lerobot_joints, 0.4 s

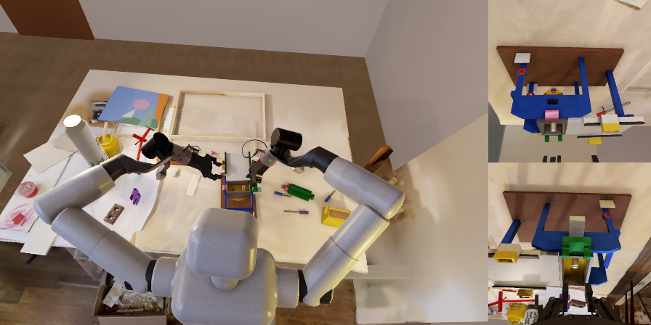R joints 136 32 -123 -96 -109 -34 -62, 384 -47 216, -2 39 -92, -99 -11 -3, 21. L joints -132 57 123 -106 97 -31 44, 404 74 229, 14 -72 -68, 98 18 1, 48. Camera -195 -36 1152, 57 1 -82, 6 -100 3
{"right_j1.pos": 136.3, "right_j2.pos": 32.3, "right_j3.pos": -123.0, "right_j4.pos": -95.6, "right_j5.pos": -109.0, "right_j6.pos": -34.4, "right_j7.pos": -62.3, "right_grip.pos": 30, "left_j1.pos": -132.1, "left_j2.pos": 57.0, "left_j3.pos": 123.0, "left_j4.pos": -106.0, "left_j5.pos": 96.7, "left_j6.pos": -31.1, "left_j7.pos": 44.4, "left_grip.pos": 68}

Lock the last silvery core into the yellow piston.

{"right_j1.pos": 136.5, "right_j2.pos": 32.2, "right_j3.pos": -123.0, "right_j4.pos": -95.5, "right_j5.pos": -109.0, "right_j6.pos": -34.4, "right_j7.pos": -62.2, "right_grip.pos": 31, "left_j1.pos": -130.3, "left_j2.pos": 55.6, "left_j3.pos": 125.1, "left_j4.pos": -101.6, "left_j5.pos": 91.1, "left_j6.pos": -35.1, "left_j7.pos": 38.1, "left_grip.pos": 67}
